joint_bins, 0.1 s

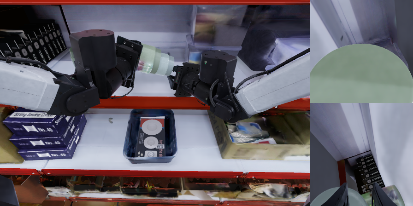R joints 36 96 41 49 6 108, 392 -42 83, 86 50 -11, -24 21 -95, 27. L joints -44 82 41 35 -30 -76, 366 78 146, 97 -23 -7, 0 -29 96, 80. Camera -73 6 332, 77 2 -64, 2 -100 0

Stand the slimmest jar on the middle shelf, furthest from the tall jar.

128 128 128 128 128 128 68 130 130 123 137 130 122 104
